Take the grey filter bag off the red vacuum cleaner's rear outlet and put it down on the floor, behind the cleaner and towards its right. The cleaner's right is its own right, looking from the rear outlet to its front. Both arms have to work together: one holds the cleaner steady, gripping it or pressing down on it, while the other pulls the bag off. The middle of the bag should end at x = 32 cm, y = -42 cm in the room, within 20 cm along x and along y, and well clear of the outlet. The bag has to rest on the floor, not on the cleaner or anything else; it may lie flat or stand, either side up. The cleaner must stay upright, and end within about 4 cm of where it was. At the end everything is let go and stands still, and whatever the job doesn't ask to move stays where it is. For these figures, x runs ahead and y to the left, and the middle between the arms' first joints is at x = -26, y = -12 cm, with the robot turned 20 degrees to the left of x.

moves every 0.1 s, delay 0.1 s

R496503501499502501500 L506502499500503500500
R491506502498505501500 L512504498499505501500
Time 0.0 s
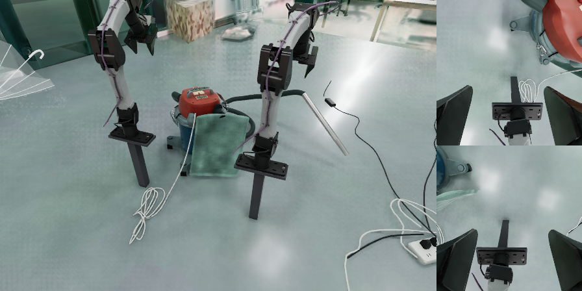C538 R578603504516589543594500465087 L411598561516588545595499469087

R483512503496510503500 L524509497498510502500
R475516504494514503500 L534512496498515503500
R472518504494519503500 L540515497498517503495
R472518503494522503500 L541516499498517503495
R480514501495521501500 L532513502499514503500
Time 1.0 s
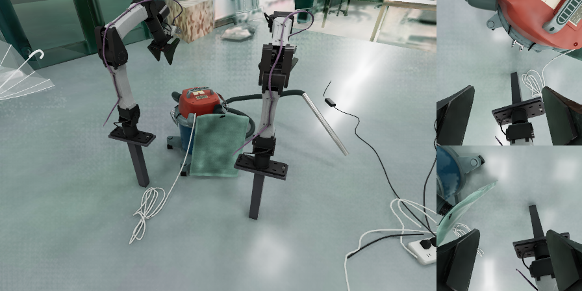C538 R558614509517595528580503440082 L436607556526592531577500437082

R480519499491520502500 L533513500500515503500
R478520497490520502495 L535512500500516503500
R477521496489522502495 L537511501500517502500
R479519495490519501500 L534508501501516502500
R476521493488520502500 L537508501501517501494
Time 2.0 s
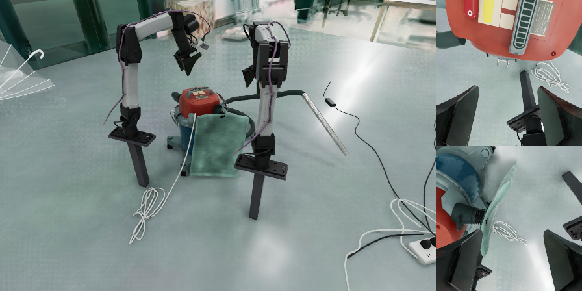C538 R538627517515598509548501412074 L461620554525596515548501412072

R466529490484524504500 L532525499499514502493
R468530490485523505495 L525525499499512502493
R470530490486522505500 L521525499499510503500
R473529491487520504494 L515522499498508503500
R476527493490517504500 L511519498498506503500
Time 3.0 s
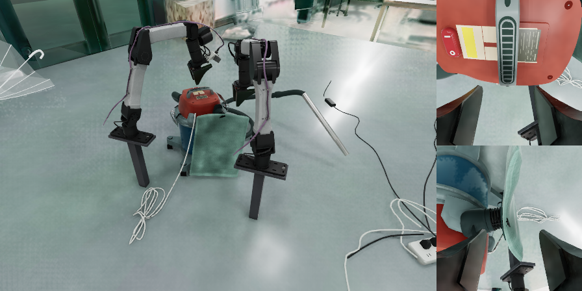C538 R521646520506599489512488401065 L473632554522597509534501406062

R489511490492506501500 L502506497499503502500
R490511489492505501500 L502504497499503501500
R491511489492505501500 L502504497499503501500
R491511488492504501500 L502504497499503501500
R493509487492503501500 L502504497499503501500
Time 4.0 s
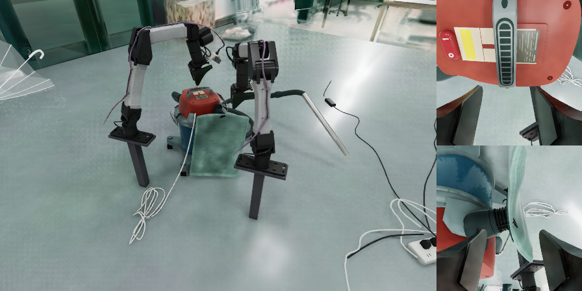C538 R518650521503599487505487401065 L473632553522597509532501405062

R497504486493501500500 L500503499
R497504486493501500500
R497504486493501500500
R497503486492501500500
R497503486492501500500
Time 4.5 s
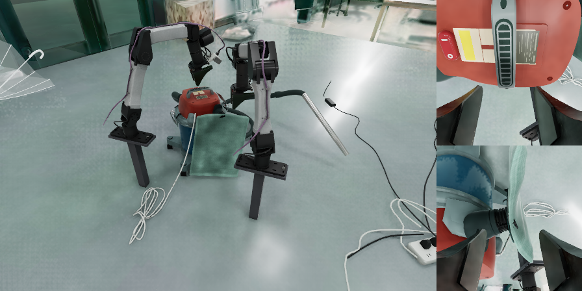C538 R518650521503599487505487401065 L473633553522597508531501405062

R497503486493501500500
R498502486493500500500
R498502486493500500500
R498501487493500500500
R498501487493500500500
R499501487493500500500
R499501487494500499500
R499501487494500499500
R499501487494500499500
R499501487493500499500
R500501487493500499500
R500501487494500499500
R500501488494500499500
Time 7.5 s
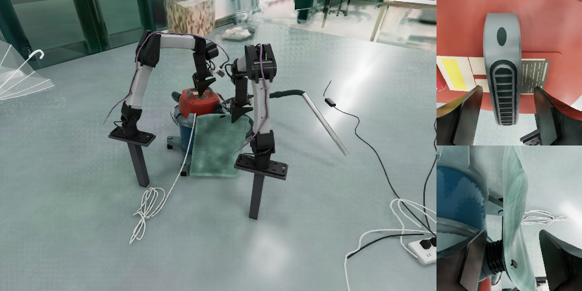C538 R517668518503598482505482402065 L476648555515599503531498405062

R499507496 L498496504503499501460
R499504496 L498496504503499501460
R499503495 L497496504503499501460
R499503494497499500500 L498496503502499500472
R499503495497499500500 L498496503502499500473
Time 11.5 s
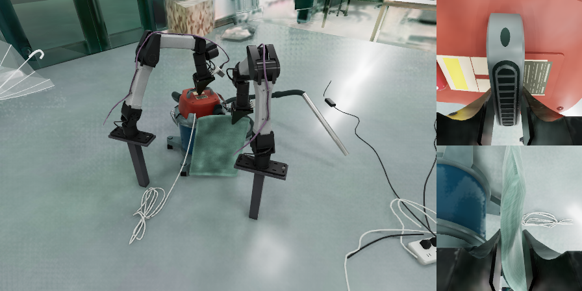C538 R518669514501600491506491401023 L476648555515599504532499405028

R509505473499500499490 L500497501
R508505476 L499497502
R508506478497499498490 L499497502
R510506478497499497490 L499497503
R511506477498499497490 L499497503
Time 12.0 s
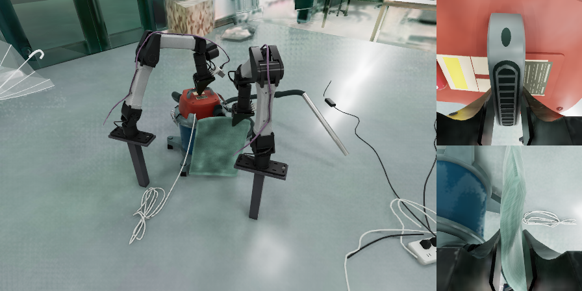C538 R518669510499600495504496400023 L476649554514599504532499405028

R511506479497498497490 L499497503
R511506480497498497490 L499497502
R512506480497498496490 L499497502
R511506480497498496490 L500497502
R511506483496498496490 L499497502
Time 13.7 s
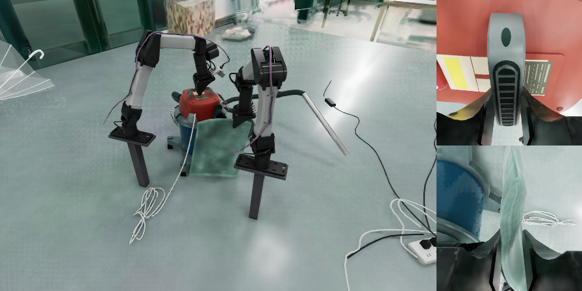C538 R520669504499600493505493400023 L476649554514599504532499405028

R518476484490499497490 L500497502
R524476487491499497490 L500497502
R536478484493500497490 L500497502
R543479482495500498490 L500497502
R539480484497499498490 L500497502
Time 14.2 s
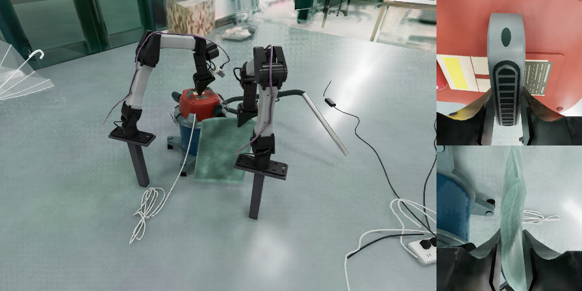C538 R526664500499599484503484401023 L476649554514599504532499405028

R541479485500498498490 L500497502
R542478484502497497490 L500497502
R544479484502497497490 L500497502
R546480482502497497490 L500497502
R546481480501497497490 L500497502
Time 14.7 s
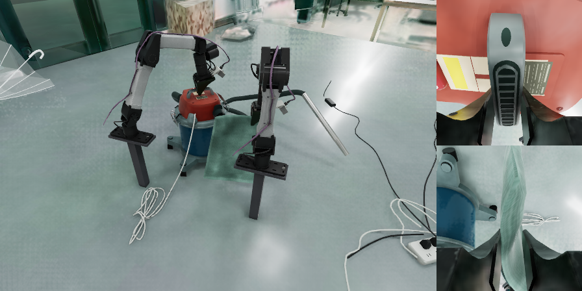C538 R543660498498599485498485401023 L476649554514599504532499405028

R544482480501496497490 L500497502
R545483482504496497490 L501498502
R546484484506496497490 L501498501
R542485487507496496490 L502498500
R543490491511496495490 L502498500
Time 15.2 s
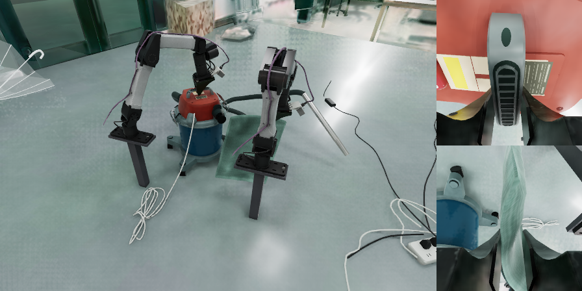C538 R558658493497599487494487401023 L475649555514599504530499405028

R545495496515496495490 L502498500
R542498499516497494490 L502498500
R541502501519497495490 L502498500
R540504505522496495490 L502498500
R537502507522497495490 L502498500
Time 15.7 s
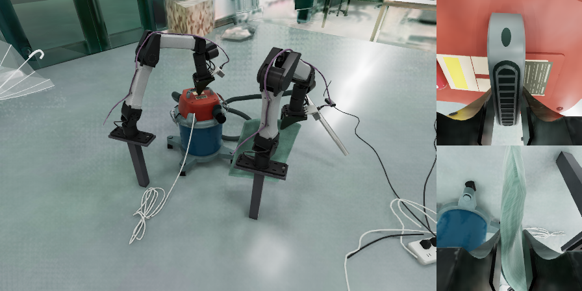C538 R573660490499600499492499400023 L475649555514599504530499405028

R542502509524497494490 L502498500
R544503511525497494490 L502498500
R541503511523497494490 L502498500
R542507510523497494490 L502498500
R542509511524497494490 L502498500
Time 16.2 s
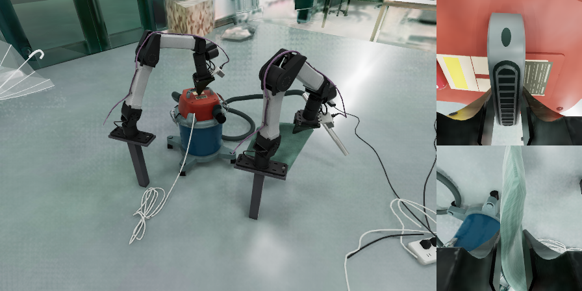C538 R589665490501597524488524404023 L475649555514599504530499405028

R539507510523498494490 L502498500
R538512508523498493490 L502498500
R537516509525498492490 L502498500
R533516508523498492490 L502498500
R530520507522498491490 L502498500
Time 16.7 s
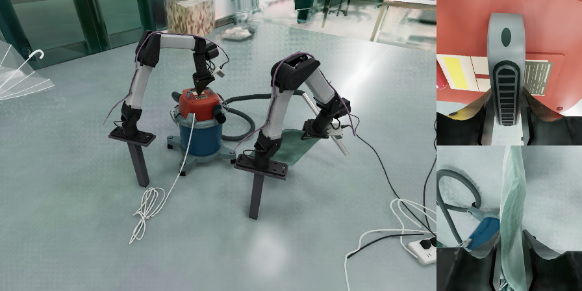C538 R600675489501590544484543411023 L475649555514599504530499405028

R529522507523498489490 L502498500
R528526506523499489490 L502498500
R528529503523499489490 L502498500
R529527504523499487490 L502498500
R530529502522499486490 L502498500
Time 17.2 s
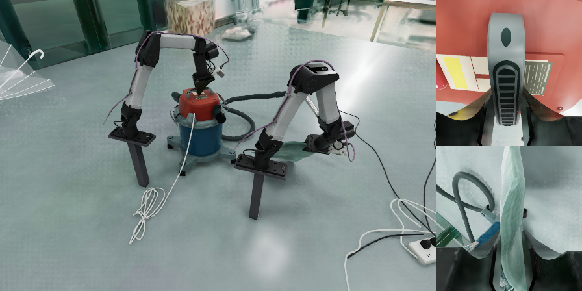C538 R604688489503580560482559422023 L475649555514599504530499405028

R525518502517499487490 L502498500
R525519500516500487490 L502498500
R526521499517500486490 L502498500
R527529497519501487490 L501498500
R525518498515501488490 L501498500
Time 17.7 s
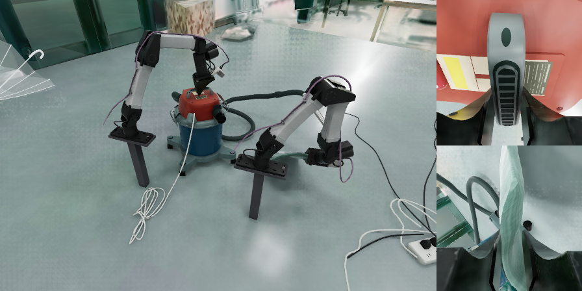C538 R607703488507565576482575437023 L475648555514599504530499405028

R529518498514501487490 L501498500
R532520497515501486490 L501498500
R533529496518501487490 L501498500
R525518495515501489490 L501498500
R523517495514501489490 L501498500
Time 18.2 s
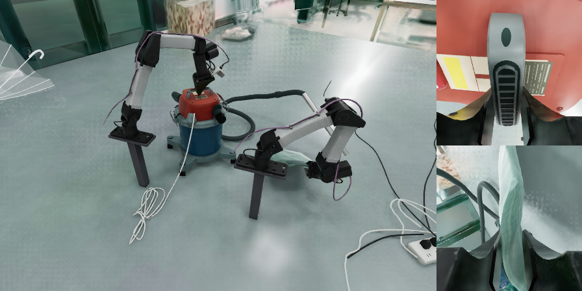C538 R612717487512551585483585451023 L475648555514599504530499405028

R525520495515501488490 L501498500
R527528494517502489490 L501498500
R522530493518502491490 L501498500
R520529493518502492490 L501498500
R519518494514502493490 L501498500
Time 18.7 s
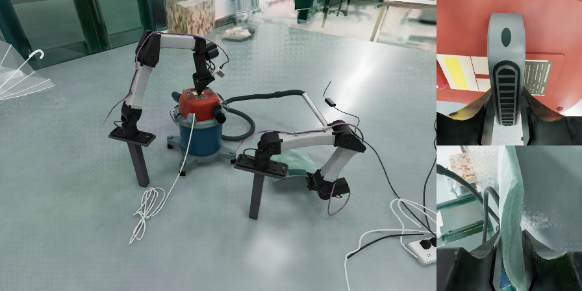C538 R616730486516538591488592464023 L475648555514599504530499405028

R517513495511502493490 L501498500
R515511495509502494490 L501498500
R514513495509501494490 L501498500
R511514495508501495490 L501499500
R508511495506501496490 L501498500
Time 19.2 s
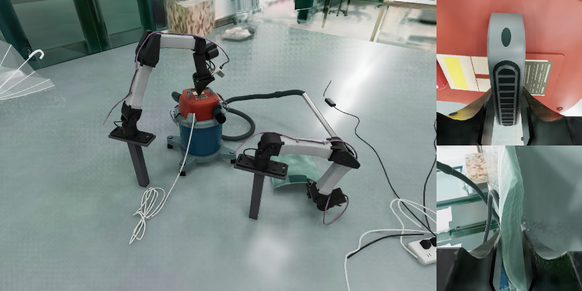C538 R619740486518526595491597475023 L475648555514599504530499405028

R508508495504501497490 L501498500
R508504495502502497490
R508501495501502497490
R508499495501502497533 L501499500500500500533
R508499495501502497533 L501498500500500500533
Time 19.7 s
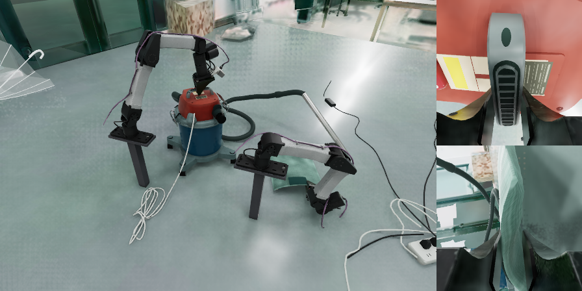C538 R619743486518522596492598479025 L475648555514599504531500405029

R508499495500502497528 L501501499500500500529
R509498495500502496500 L493526489493501506500
R509498495500502496500 L491551485487501512500
R509498495500502496500 L492561485485502514500
R509498495500501496500 L492561485484502514500
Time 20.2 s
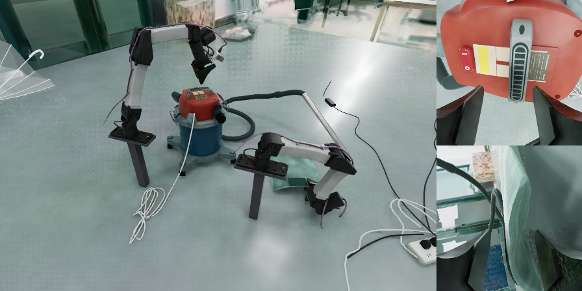C538 R619744486518522596491597480054 L478632559526595519533509406060

R508497489499501496500 L492558485485503513500
R507496483499501496500 L492555485485503512500
R506495474498502496500 L491546484485503511500
R507491468497501495500 L490538484486503509500
R508485466497500494500 L489528484486503507500
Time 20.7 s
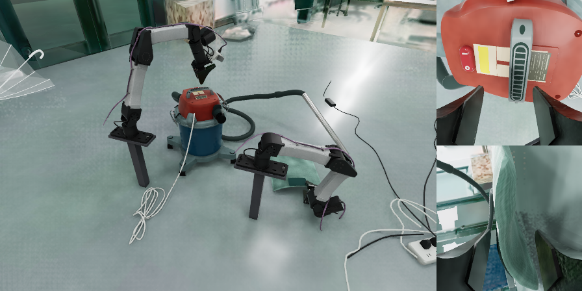C538 R617746482519524595489597478054 L478632559526595519534509406060

R508482466496499495500 L487520483487503506500
R508471471494499495500 L488517482487504506500
R507462475492498496500 L490519480486504506500
R508457481491498496500 L492528480484505508500
R509460486492499497500 L493537481483505509500
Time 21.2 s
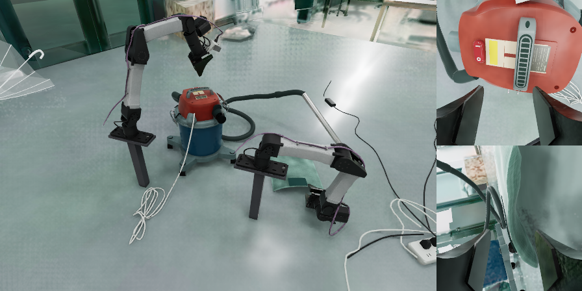C538 R616738472518530593489595471054 L475620559533591525536512407060

R508468489493499497500 L494542482482505510500
R508474490494500498500 L494544482482505510500
R509478490495500498500 L496543483483505510500
R511480490496501497500 L497544484483505510500
R512477490495501497500 L498541484484506509500
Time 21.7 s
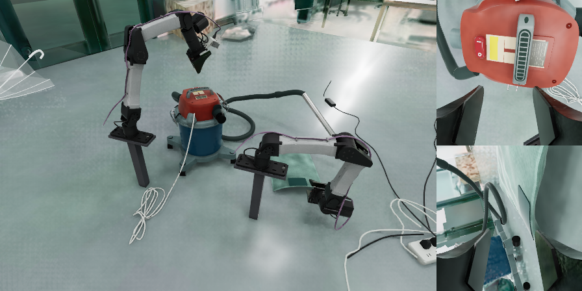C538 R615731471517536592489593466054 L474617559533591524536511407060

R512473490495501497500 L498538484484506508500
R513476490496501496500 L498541484484506509500
R515482491497501496500 L498543485484506509500
R513488492498501497500 L499547486484506510500
R510490492498501498500 L499549486484506511500
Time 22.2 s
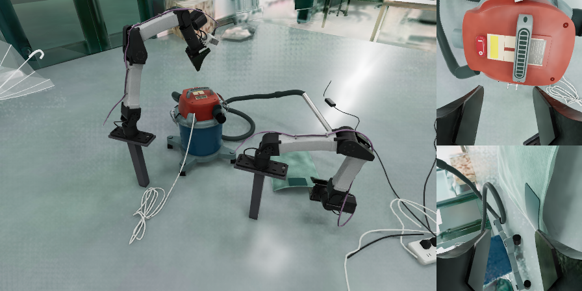C538 R615727470516539591489592462054 L474614558535590524536511408060

R510490492499501497500 L499550486484506511500
R510489493499501497500 L500550487484506511500
R511489493499501497500 L500550487484506511500
R511489493499502497500 L500549487484506511500
R511489493499502497500 L500549487484506511500
R511489493499501496500 L500549487484506510500
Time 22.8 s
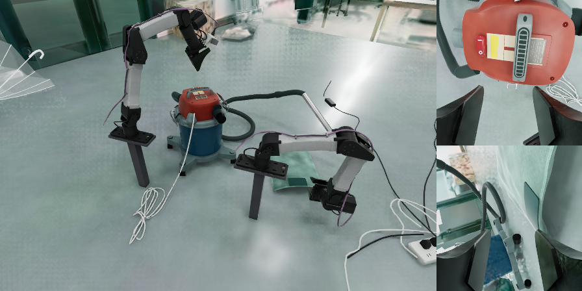C538 R614727471516540590488592462054 L474614558535590524536511408060

R514489492499501496500 L500550487484506511500
R515489492499501496500 L500551487484506511500
R515489492499502496500 L500551487484506511500
R515489492499502495500 L500551487484506511500
R515489492499501495500 L500551487484506511500
R515489492499501495500 L500551487484506511500
R515489492499502495500 L500550488484505511500
R515489492499502495500 L499547490486504510500
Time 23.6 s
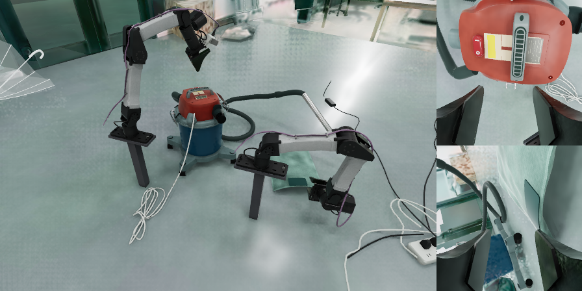C538 R614727471516540590488592462054 L474616557535591521534508406060

R515489492499501495500 L500540494489502509500
R515489492499501495500 L500533496491501508500
R515489492499502495500 L500529498492501507500
R515489492499502495500 L500529498492501507500
R515489492499501495500 L500529498492501507500
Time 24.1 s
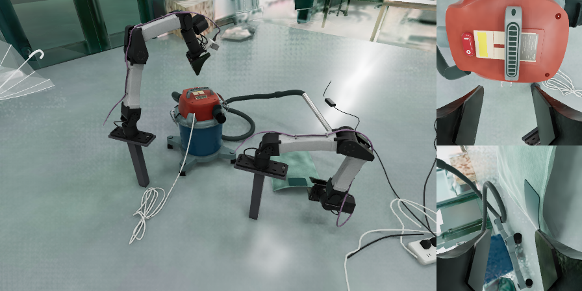C538 R614727471516540590488592462054 L473619555533593516532505405060

R515489492499501495500 L501529498493501507500
R515489492499502495500 L501529499493501507500
R515489492499502495500 L501529499493501507500
R515489492499502495500 L501529499493501507500
R515489492499501495500 L501529499493500507500
R515489492499501495500 L501529499493500507500
R514490493499501496500 L500526498493500506500
R512492494499501496500 L499522498494500505500
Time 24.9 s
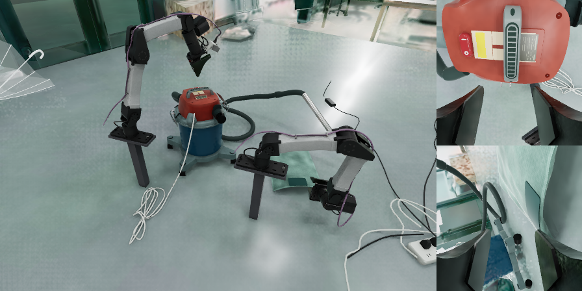C538 R615726470516540590488592462054 L474621555532594514532504405060

R511492494499501497500 L499520497495500505500
R511492494499501497500 L499520498495500505500
R511492494499501497500 L499520498495500505500
R511492494499501497500 L499520498495500505500
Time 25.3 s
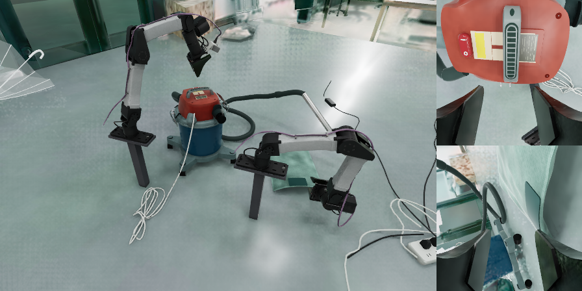C538 R615726470516540590489592462054 L474621555532594514532503405060

done
